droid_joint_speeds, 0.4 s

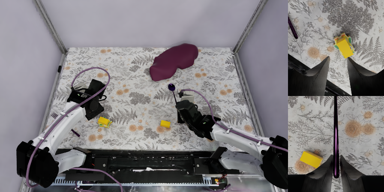R joints 46 63 31 -13 26 25, 240 -145 104, 76 16 -63, 18 -98 -3, 10. L joints -22 67 53 -59 -25 -58, 221 273 139, 40 31 -86, 64 -77 2, 31. Camera -175 25 969, 51 1 -86, 0 -100 -1

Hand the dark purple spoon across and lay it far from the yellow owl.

[-1.62, -0.74, -0.22, -0.39, -1.03, -0.96, 1.00, 0.97, -0.75, -0.77, 0.71, 0.00, 0.82, 0.57]
